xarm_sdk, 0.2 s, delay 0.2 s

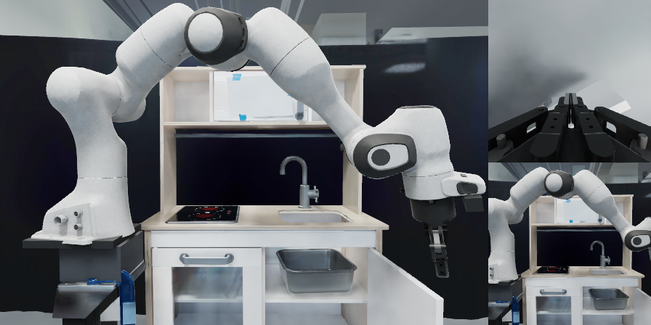R 750 -106 201, 20 8 -98, -45 -87 -17, 2. Camera 371 -753 437, -4 100 -3, 100 4 0
arm.set_servo_cartesian([749.9, -106.3, 201.3, -170.2, -8.1, -28.9])
arm.set_gripper_position(15)

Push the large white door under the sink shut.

arm.set_servo_cartesian([768.0, -121.1, 166.8, -172.5, -12.8, -26.7])
arm.set_gripper_position(0)
